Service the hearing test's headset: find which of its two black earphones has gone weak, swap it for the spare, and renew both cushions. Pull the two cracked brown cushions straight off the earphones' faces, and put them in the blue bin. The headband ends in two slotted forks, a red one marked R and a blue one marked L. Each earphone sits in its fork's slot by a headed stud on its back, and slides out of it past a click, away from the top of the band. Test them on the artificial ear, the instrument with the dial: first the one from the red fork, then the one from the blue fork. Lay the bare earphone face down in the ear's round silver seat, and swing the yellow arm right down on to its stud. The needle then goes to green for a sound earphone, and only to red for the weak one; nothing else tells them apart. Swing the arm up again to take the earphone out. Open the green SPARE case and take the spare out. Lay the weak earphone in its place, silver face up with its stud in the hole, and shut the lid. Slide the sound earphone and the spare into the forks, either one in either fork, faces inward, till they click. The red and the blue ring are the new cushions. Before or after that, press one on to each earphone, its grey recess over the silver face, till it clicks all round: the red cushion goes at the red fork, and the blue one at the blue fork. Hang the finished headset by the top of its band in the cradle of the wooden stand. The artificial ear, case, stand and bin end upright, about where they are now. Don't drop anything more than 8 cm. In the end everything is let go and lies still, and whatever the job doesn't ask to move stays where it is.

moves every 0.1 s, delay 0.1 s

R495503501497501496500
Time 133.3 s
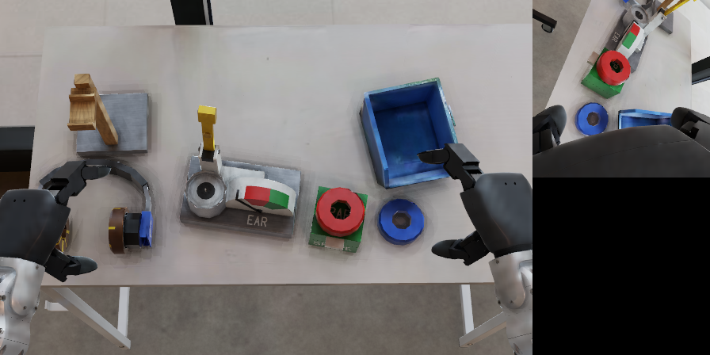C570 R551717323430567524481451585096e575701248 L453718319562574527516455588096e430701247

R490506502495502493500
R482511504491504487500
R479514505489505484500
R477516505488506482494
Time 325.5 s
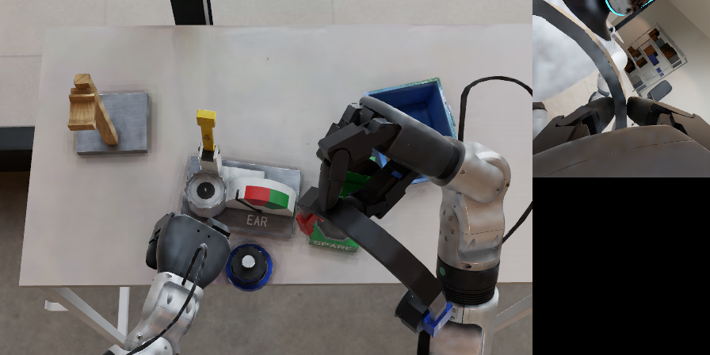C570 R515660303433509426449423537009e551700280 L476746314476595521560498580042e444709258

L497512490493500502490
L496512491493500502490
L494510492494499502490
L492509494495499502490
L491510492494499503490
L490512490494498503490
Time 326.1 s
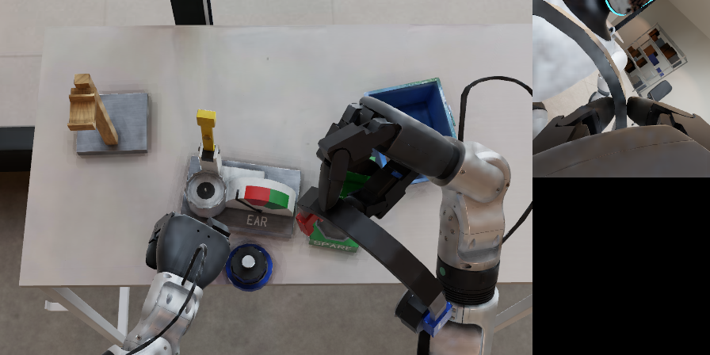C570 R515660303433509426449423537009e551700280 L476746314476595521561498579042e444709258

L491513488492498503490
L493514486492499503490
L495515485491499502490
L497515484491500502490
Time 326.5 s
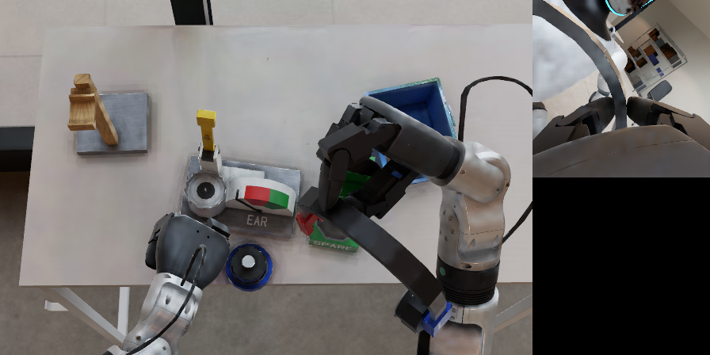C570 R515660303433509426449423537009e551700280 L476747314476595521561497579042e444709258

L500514486491501502490
L502513486492501501490
L503512487492501501490
L504510489493502501490
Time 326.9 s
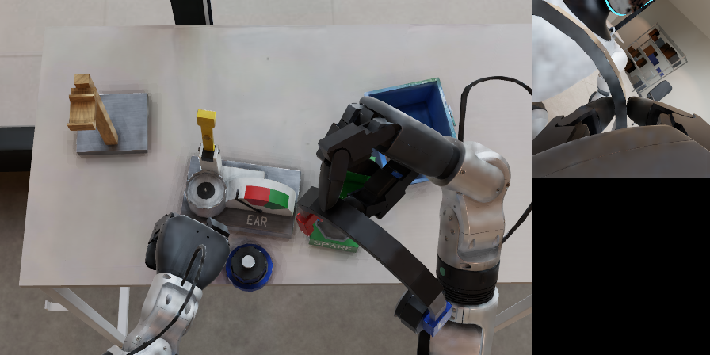C570 R515660303433509426449423537009e551700280 L476747314476595521560497580042e444709258

L501511489493502501490
L499513490493501502490
L498514489492501502490
L495515488491500503490
L496515488491500502490
L497514488492500502490
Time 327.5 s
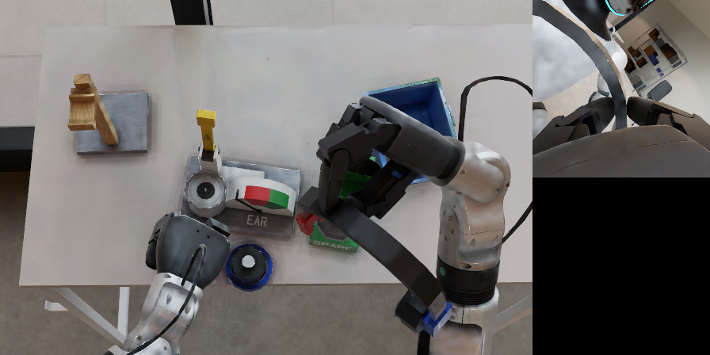C570 R515660303433509426449423537009e551700280 L476747314476595521560498580042e444709258

L497515488492500502490
L497515488492500502490
L497514488492500502490
L497514488491500502490
L497514487491500502490
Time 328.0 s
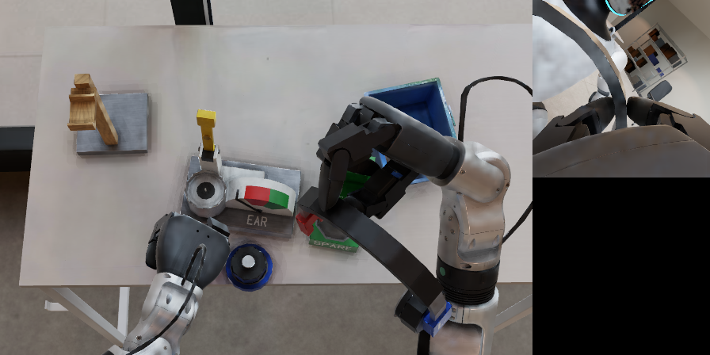C570 R515661303433509426448423537009e552701279 L476747314476595521560497580042e444709258

L497515487491500502490
R501513505499502496494 L498511490493500502490
R502527511498505492494 L498507493495501502490
R502538516497507488494 L499504495497501501490
R502540516498507487494 L499502497498501501490
R502540516498507487494 L499499499499500501490
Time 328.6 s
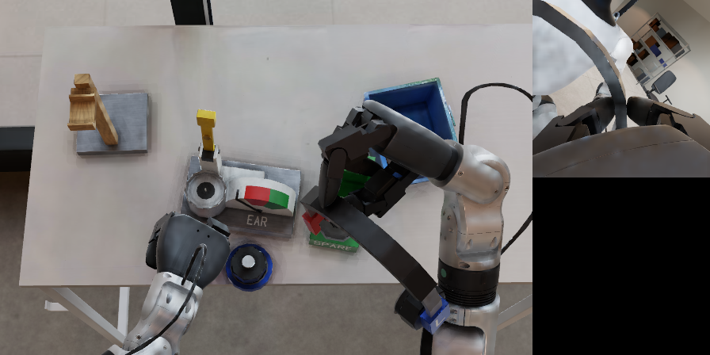C570 R516671308430514430443430543009e552702278 L476747314476595521560498580042e444709258

R501529512499505491494
R501529512499505491494 L499500498499500501517
R502533513499506489494 L499500499499501500517
R502540515498507487494 L499500499499501500511
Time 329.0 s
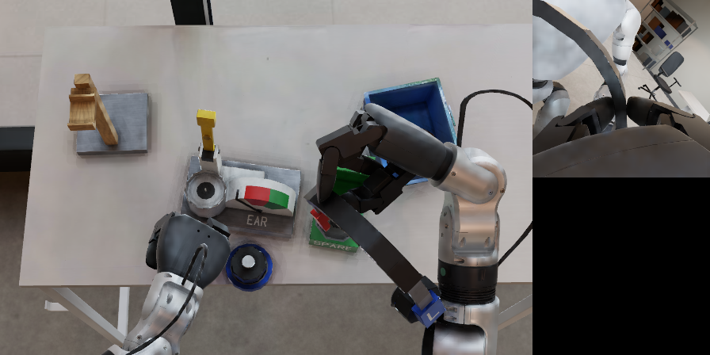C570 R516682312427521435439437548009e553703277 L476747314475595520560499580045e444709258

R502530511499505490494 L500499499500501500509
R502530511499505490494 L501499500500500499507
R502533512499505489494 L500500500500500499506
R503539515499506487494 L500500500500500500506
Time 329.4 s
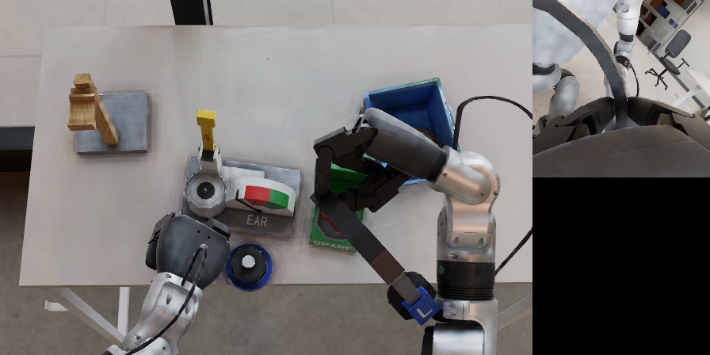C570 R517693317426527439436446555009e553703276 L476747314475595520561499579049e444709258

R502529511499504490494 L500500500500500500506
R503528511499505490494 L500493500500500500505
R503531513498506488494 L500486500500500500505
R503531513498507488494 L500484500500500500505
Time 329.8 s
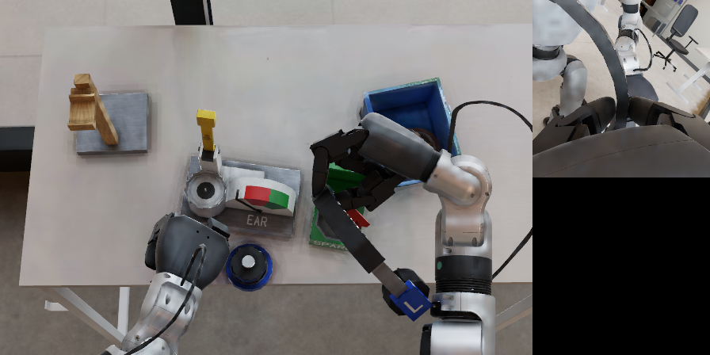C570 R518706322425536444433458561009e553702277 L476744313475595519561500579050e443708259

R505526511496507488494 L506474501501501498505
R506521510494508488494 L511466501501502497505
R506516509494507489494 L513464501501502496505
R506510507493507490494 L514464501501502495505
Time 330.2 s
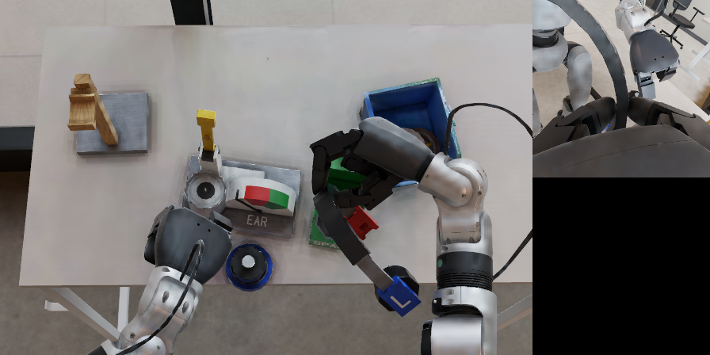C570 R519713325426541447434470569009e553702278 L479735313479596520562498578050e442707260

R507505505492508490494 L516463500501502495505
R507502505492509490494 L518461500500502494500
R504501503494506493494 L512474500500502496500
R505501503494506494494 L512474499500502495500
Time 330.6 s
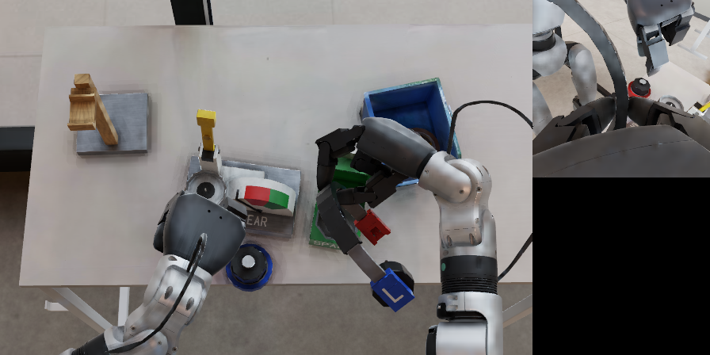C570 R521715326426544450438483577009e555702277 L484723314485597521564493577050e443705265

R507502503493507493494 L514470499500502495500
R508503504492508491494 L518462500501502493500
R506502503494505493494 L512475500500501495500
R506502502494506493494 L512475500500501495500
